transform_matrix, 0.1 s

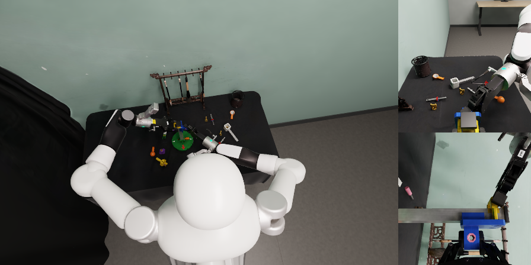R 512 62 198, 69 73 -1, 1 0 100, 22. L 511 127 245, 3 -87 -49, -100 -4 0, 36. Camera -40 21 1267, 43 -2 -90, -10 -99 -2
right matrix: -0.727 0.007 0.686 0.512 0.686 0.004 0.727 0.062 0.002 1.000 -0.008 0.198; gripper: 0.022
left matrix: 0.021 -0.999 0.033 0.511 -0.490 -0.039 -0.871 0.127 0.872 0.003 -0.490 0.245; gripper: 0.036

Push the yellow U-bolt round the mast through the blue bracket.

right matrix: -0.728 0.007 0.686 0.512 0.686 0.004 0.728 0.062 0.002 1.000 -0.008 0.199; gripper: 0.000
left matrix: 0.022 -0.999 0.033 0.510 -0.490 -0.039 -0.871 0.125 0.871 0.003 -0.490 0.245; gripper: 0.000
